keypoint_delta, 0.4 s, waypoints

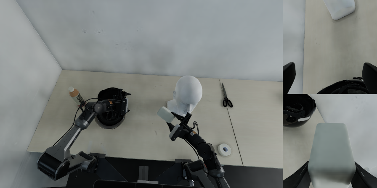R 168 725 291, -53 33 78, 48 -64 59, 50. L -65 736 390, 62 63 47, -10 66 -75, 88. Camera 1012, 1 86 52, 100 -2 0

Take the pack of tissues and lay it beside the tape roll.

R537516465567425570540482505 L471497509498502508483497516
